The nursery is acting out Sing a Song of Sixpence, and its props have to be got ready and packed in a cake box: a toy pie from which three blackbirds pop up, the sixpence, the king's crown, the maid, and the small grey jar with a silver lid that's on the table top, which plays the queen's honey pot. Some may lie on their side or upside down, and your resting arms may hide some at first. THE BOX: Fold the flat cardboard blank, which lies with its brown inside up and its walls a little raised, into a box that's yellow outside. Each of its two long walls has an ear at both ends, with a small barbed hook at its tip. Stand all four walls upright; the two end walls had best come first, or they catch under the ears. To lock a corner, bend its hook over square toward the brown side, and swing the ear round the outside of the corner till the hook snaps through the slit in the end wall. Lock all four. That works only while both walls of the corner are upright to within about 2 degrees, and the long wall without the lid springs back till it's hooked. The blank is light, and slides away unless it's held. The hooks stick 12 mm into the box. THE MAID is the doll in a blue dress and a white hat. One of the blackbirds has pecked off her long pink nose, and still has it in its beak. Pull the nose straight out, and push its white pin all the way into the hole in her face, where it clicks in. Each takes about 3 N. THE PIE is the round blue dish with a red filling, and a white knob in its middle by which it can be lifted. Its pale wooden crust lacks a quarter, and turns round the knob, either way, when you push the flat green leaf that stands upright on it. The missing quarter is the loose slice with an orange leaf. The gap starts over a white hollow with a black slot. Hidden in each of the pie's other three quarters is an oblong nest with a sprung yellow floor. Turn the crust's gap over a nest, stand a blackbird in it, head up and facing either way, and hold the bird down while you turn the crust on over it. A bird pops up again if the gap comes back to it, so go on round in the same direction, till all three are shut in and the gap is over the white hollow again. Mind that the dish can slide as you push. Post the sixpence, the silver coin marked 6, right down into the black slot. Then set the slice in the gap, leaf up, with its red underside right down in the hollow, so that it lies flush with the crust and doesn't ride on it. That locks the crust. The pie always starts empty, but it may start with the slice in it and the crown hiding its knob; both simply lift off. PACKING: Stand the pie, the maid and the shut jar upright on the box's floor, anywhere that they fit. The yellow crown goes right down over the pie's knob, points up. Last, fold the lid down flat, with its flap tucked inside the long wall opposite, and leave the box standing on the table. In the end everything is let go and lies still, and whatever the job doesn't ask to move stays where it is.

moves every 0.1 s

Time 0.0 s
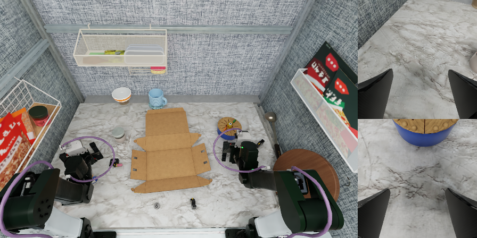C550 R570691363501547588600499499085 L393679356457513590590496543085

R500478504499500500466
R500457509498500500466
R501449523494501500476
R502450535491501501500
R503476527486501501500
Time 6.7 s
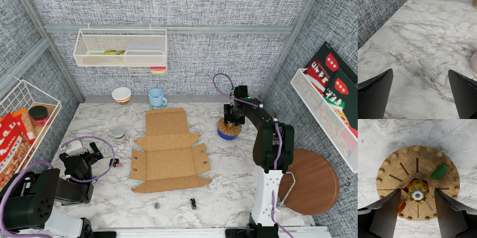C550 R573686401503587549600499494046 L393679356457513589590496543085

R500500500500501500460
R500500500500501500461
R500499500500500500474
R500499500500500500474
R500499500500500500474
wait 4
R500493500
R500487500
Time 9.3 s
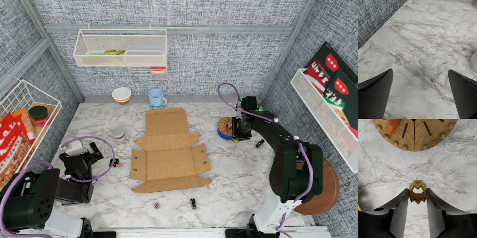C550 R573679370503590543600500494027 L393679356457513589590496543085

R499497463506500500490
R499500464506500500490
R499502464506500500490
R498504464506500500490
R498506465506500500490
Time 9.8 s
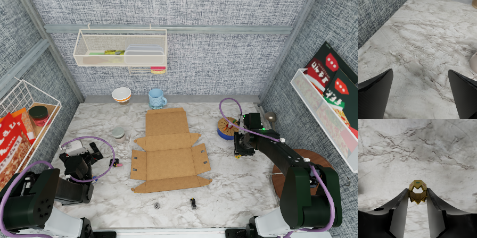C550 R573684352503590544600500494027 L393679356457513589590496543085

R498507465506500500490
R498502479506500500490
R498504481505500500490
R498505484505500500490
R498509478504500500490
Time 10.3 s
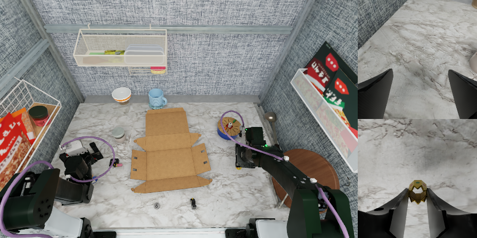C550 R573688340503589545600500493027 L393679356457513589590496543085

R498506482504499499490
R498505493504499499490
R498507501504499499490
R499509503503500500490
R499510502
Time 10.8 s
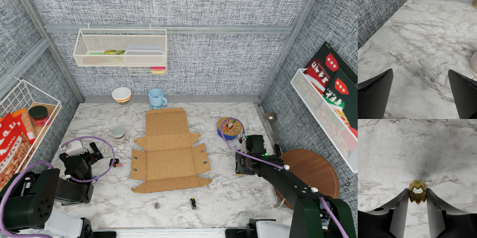C550 R573692336503589546600500493027 L393679356457513589590496543085

R499508502
R498508502
R498508502
R498509501
R499509501
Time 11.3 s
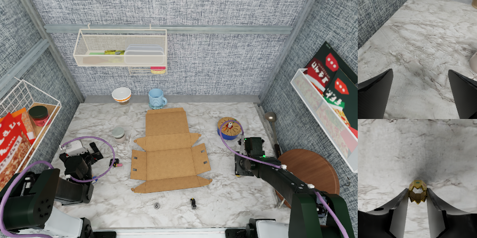C550 R573695337503588547600500493027 L393679356457513589590496543085

R498506501
R498503501
R498501501
hold
hold
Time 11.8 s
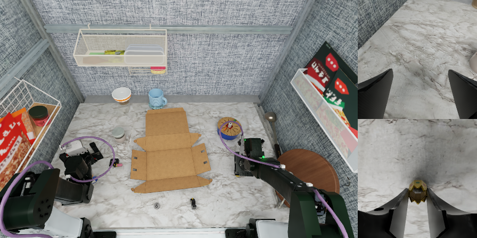C550 R573696337503588547600500493027 L393679356457513589590496543085

R498501499
R498501499
hold
hold
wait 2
R499498500501499499517
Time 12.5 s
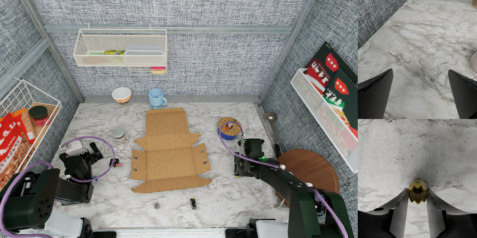C550 R573697337503588547600500493027 L393679356457513589590496543085

R499497500501499499517
R499491499501499500516
R499485499
R499476497
R499470496
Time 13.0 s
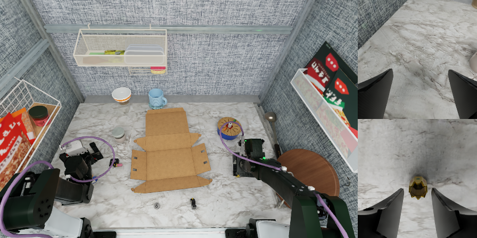C550 R573695336503588548600500493043 L393679356457513589590496543085

R499466508501503499500
R498467517501507499500
R496474529500513500500
R496482536498517500500
R498488538497520499500
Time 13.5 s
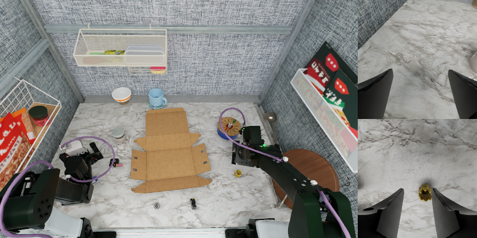C550 R571685346506587549599502484043 L393679356457513589590496543085

R499488540498521499500
R500485541499522498500
R500484541500522498500
R500485541500522498500
R500486539499522498500
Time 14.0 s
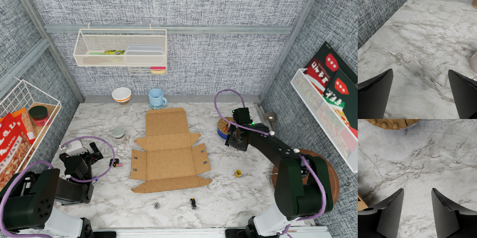C550 R568681364517587546592503461043 L393679356457513589590496543085

R501487537498522498500
R501487537498522498500
R501487535498522497500
R501488531497521497500
R503491519497516497500
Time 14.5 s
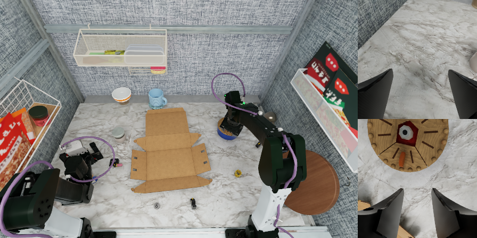C550 R566677382526587543581505441043 L393679356457513589590496543085

R504493512496514497500
R505494507496512496500
R504493511497511496500
R503494510497510496500
R503495505496509496500
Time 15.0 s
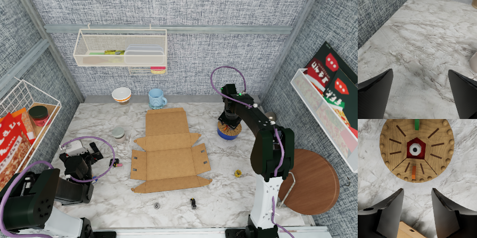C550 R565675389531587538572505431043 L393679356457513589590496543085

R504495503496507496500
R504495501497506496500
R504496501497506496500
R504496502497506496500
R503496503497505496500
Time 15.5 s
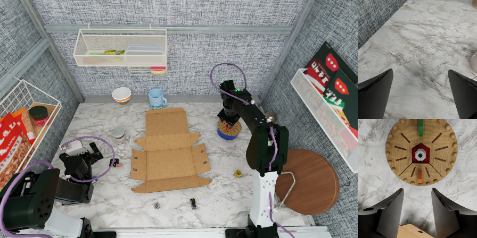C550 R565674393533587536568505427043 L393679356457513589590496543085

R504497499497503496500
R504498495497502495500
R505497494497502495500
R504497495497501495500
R504497495498501496500
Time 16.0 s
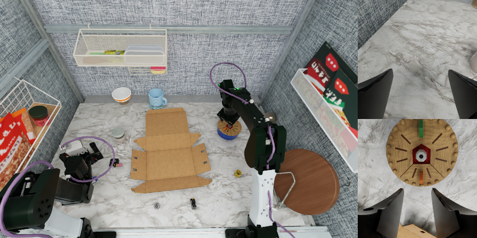C550 R565674393534588534566503425043 L393679356457513589590496543085

R504497496498501496500
R504498496498501496500
R504498496498501496500
R504497496498501496500
R504498496498501496500
R504498496498500496500
R504497496498500496500
R504497496498500496500
R504498496498500496500
R504498496498500496500
R504498496498500496500
R504498496498500496500
R504498496498500496500
R504498496498500496500
R503497497498500497500
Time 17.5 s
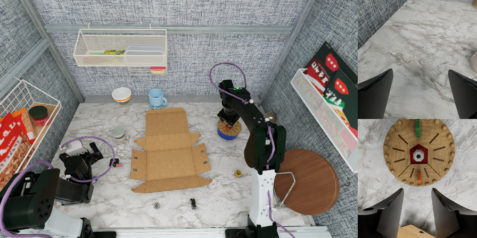C550 R566674392536587533566501425043 L393679356457513589590496543085

R502498499
R501498500
hold
hold
hold
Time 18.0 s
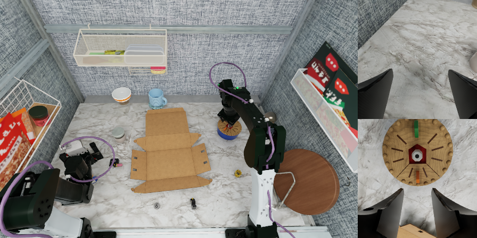C550 R566674392537587532566500425043 L393679356457513589590496543085

hold
hold
hold
hold
R501509501500500500483
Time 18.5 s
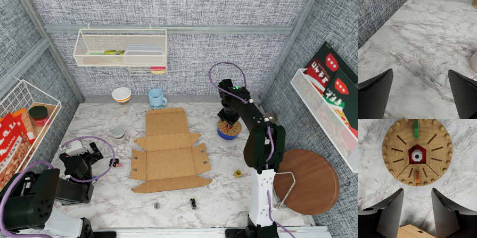C550 R566673392537587532566500425041 L393679356457513589590496543085

R501516501500500500483
R502521502500500500488
R502519501
R502516503
R502515504
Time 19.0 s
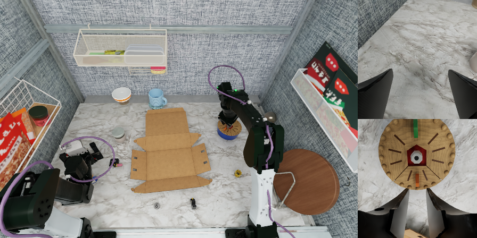C550 R566678392537587532566499425026 L393679356457513589590496543085

R502516503
R502517502
R503514502
R503514501
R503514501
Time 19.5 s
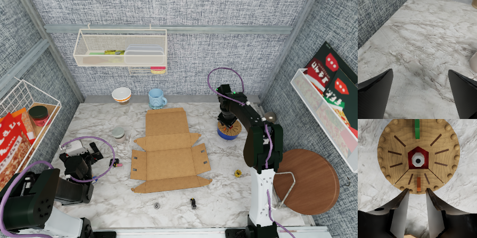C550 R566681393537587532566500425026 L393679356457513589590496543085

R503514501
R504511501
R504509501
R504508500
R504508499
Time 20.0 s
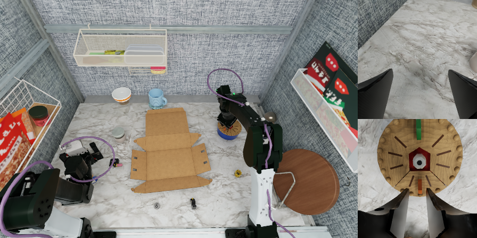C550 R566682393537587533566500425026 L393679356457513589590496543085

R504508499
R503507499
R502504500
R502504499
R502504499
R502504499
R503503499
R503504499
R503504499
R502503499
R502504499
R502504499
R503504499
R503504499
R503504499
R502504499
R502503499
R501503499
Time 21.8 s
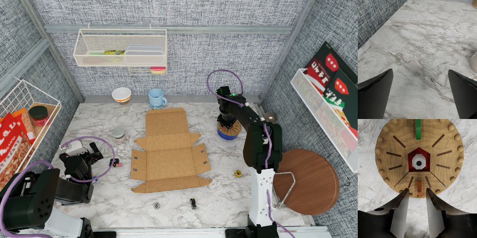C550 R566684393537587533566500425026 L393679356457513589590496543085

R501502499
R501503499
R502502499
R501502499
R501502499
R501502499
R501502499
R501502499
R501501500500499500474
R501501500500499500474
R501500500501499500485
R500499501501500500495
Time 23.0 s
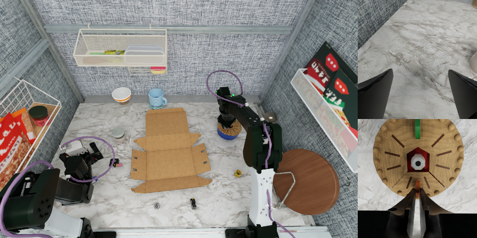C550 R566685393538587532567499426006 L393679356457513589590496543085

R500499500501500500495
R500499501501500500495
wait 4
R501492500
R501486500
R500479500
R500472500
R500466500
R501465499
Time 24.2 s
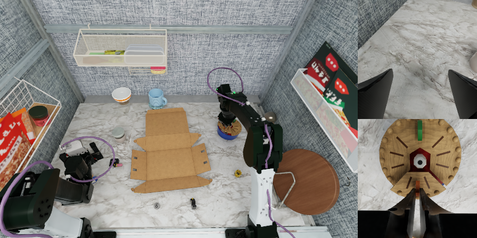C550 R566680394537586534567500426006 L393679356457513589590496543085

R501466486
R502467474
R502470460
R503468452
R503469454503501501495
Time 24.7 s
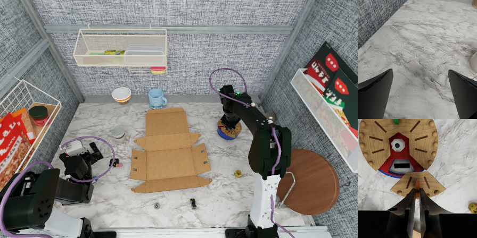C550 R568675382538588529567495426006 L393679356457513589590496543085

R501483462506501502495
R499500469506501502495
R497513471505501502495
R495518477506501502495
R494517483508501502495
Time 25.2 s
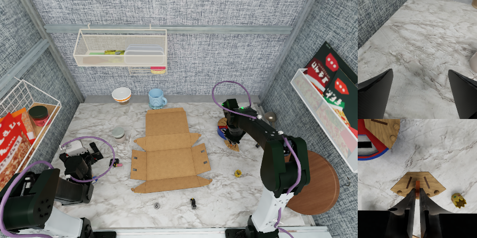C550 R570682365539588527567493426006 L393679356457513589590496543085

R494513488509501503495
R494507494509502503495
R494505502509502503495
R494504506508501502495
R494503507507501502495
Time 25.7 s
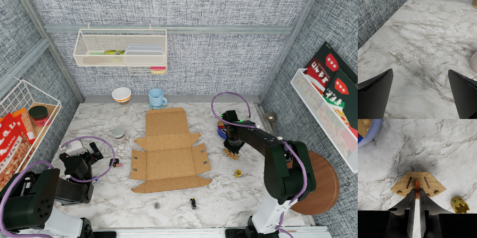C550 R570690360538588529567495426006 L393679356457513589590496543085

R494502507506501502495
R494498507505501502495
R494499505504501502495
R495501504504501502495
R495503502503501501495
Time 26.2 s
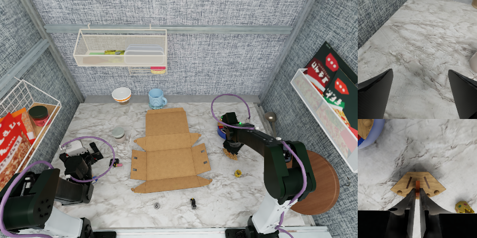C550 R570693361538587532566498425006 L393679356457513589590496543085

R495504502
R495503504
R495502504
R496501503
R496500502
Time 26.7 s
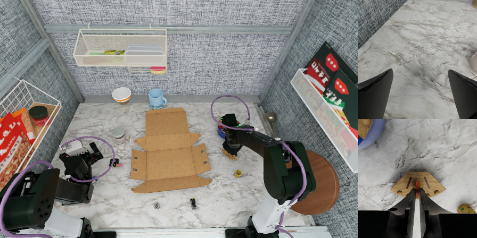C550 R569694361537587533567500425006 L393679356457513589590496543085

R496501501
R496501501
R496501500
R496501500
R496501500
R496501500
R496501500
R496501500
R497500500
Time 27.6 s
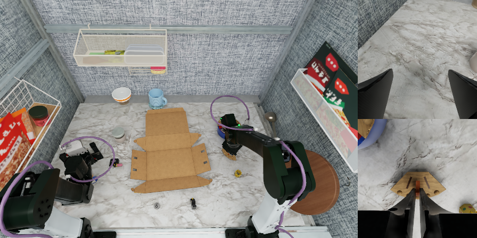C550 R569694362538586534566500425006 L393679356457513589590496543085

hold
hold
hold
R498499500499500501517
R498498500499500501517
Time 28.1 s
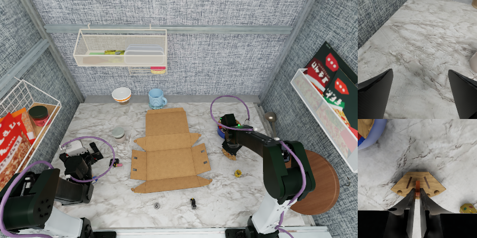C550 R569694362538586533566500425014 L393679356457513589590496543085

R497490499499500501515
R497482498
R496473499
R496466499
R498460511503499500500
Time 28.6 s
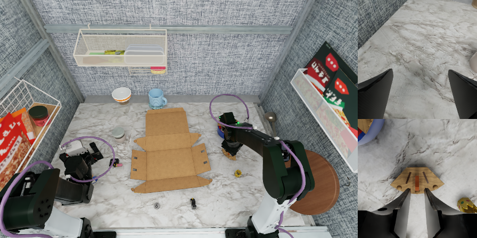C550 R568691361538587531566498425022 L393679356457513589590496543085

R501455523505499499500
R504456535506500497500
R508464539505500495500
R513476537501500493500
R515485535499499493500
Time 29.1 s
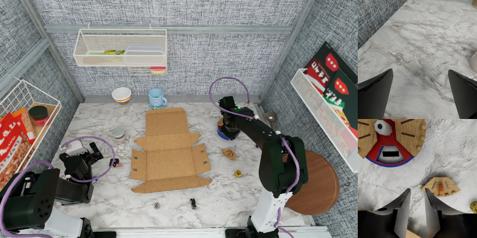C550 R566678376539584539566504425022 L393679356457513589590496543085

R516485537500499492500
R518485537501499493500
R518487526501500493500
R518490521501500494500
R517492517500500494500
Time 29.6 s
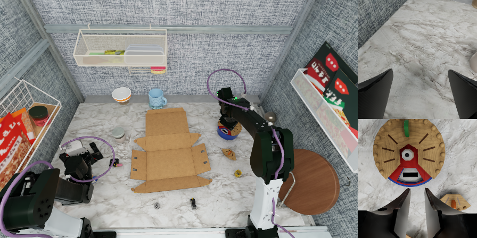C550 R568676388543581541566502425022 L393679356457513589590496543085

R516491520501500495500
R515492519501500495500
R515492514501500495500
R514492511500500496500
R514492510500500496500
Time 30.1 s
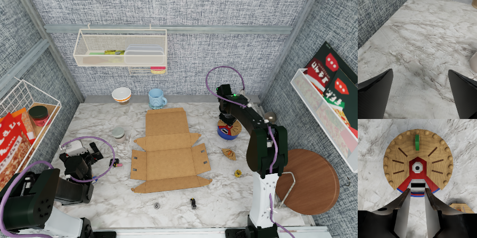C550 R569676395545579542567502426022 L393679356457513589590496543085

R514491511501500496500
R514492510501500496500
R514493510501500497500
R514492508501500497500
R513492505
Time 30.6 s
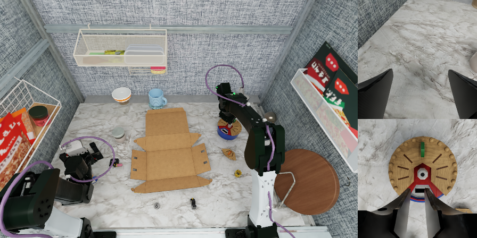C550 R569676398546578543567501426022 L393679356457513589590496543085

R513492503
R512491503
R511492503
R512492503
R511492503
R511492503
R512492503
R512492503
R511492503
R511492503
R512492503
R511492503
R511492503
R511492503
R511492503
R511492503
R510493502
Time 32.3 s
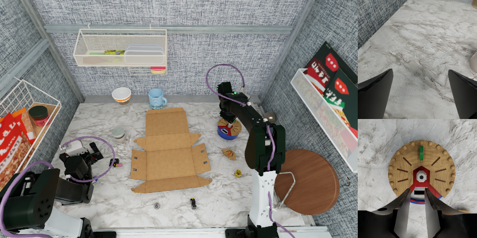C550 R571675398547577543567501426022 L393679356457513589590496543085

R508495501
R504498500
R501498500
hold
hold
hold
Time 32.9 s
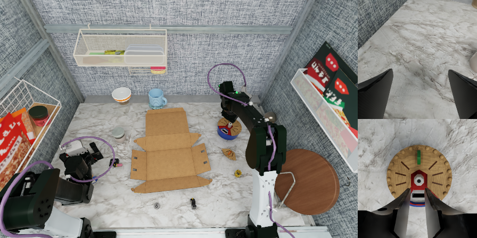C550 R572674399548577543567500426022 L393679356457513589590496543085

R502507501499500500521
R504514502499500500521
R504515502499500500514
R504518503
R503519502
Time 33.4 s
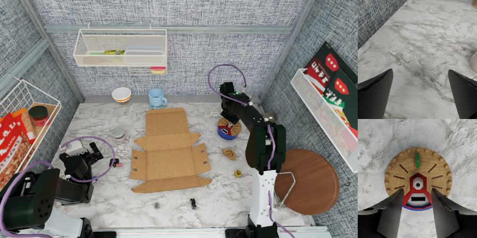C550 R574677399548577543567500425042 L393679356457513589590496543085

R503521502
R502520501
R502518502
R501517501
R500515501
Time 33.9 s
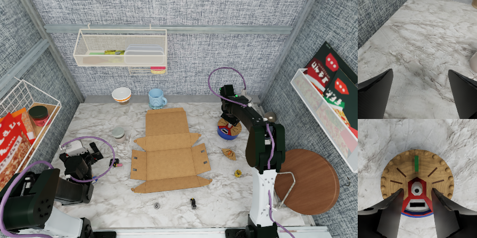C550 R575681400549576543567499425042 L393679356457513589590496543085

R500516501
R500517501
R500515501
R500513499
R499511499
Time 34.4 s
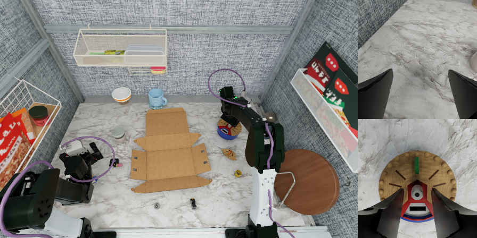C550 R575683401549576543567499425042 L393679356457513589590496543085

R499509499
R499509498
R499509498
R498509498
R498508498
R498508498
R498508498
R499508498
R499508498
R498508498
R498508498
R498508498
R498508498
R499508498
R498508498
R498507498
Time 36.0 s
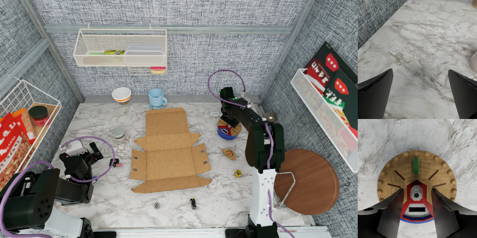C550 R575684400549576542567499425042 L393679356457513589590496543085

R498506499
R498506499
R498506499
R498506499
R498506499
R498505499
R498503500
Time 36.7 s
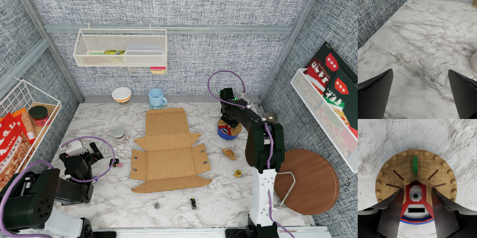C550 R575685400549576542567499425042 L393679356457513589590496543085

R498501501
hold
hold
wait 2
R499501500500500501460
R499501500500500501460
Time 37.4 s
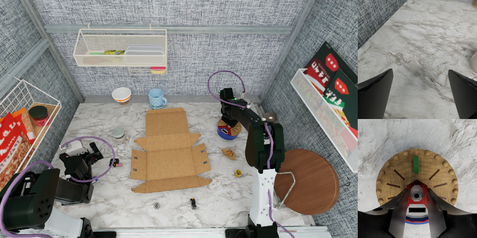C550 R575685400548577543567499426023 L393679356457513589590496543085

R500500500500500500472
R500500499500500500482
R500500499500500500482
R500500499500500500482
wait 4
R500478499
R500455498
R500433498
R500413500
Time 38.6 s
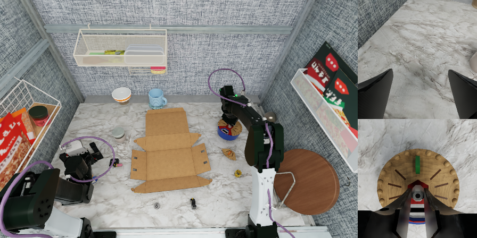C550 R574680399546580539568496427019 L393679356457513589590496543085

R502422505506501499490
R491436496506499498490
R480456484503496498490
R478465480501496498490
R469463480504494498490
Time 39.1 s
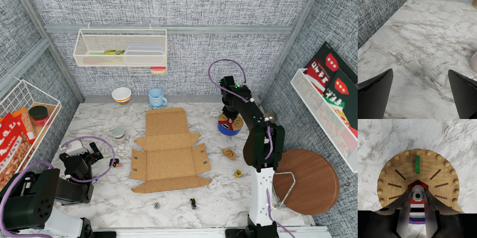C550 R571671397545581537570494429019 L393679356457513589590496543085

R461456481509493499490
R458453480511492499490
R468448488514495500490
R469446492516495501490
R469449492516496501490
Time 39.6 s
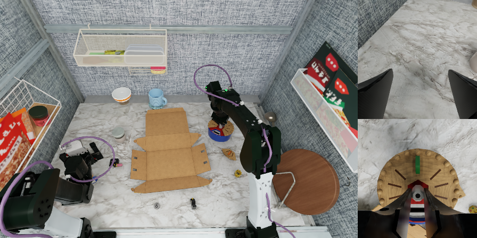C550 R557670388541582539578490438019 L393679356457513589590496543085

R464453487515494501490
R471455491514496501490
R467455491514495501490
R467454491515496502490
R464455486514495502490
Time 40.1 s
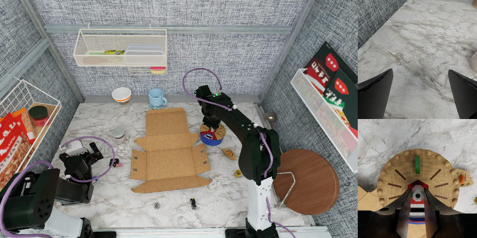C550 R545670381537583542583491445019 L393679356457513589590496543085

R472455490514496502490
R469454490514496502490
R469456488514496502490
R465457484513495502490
R473458488513497501490
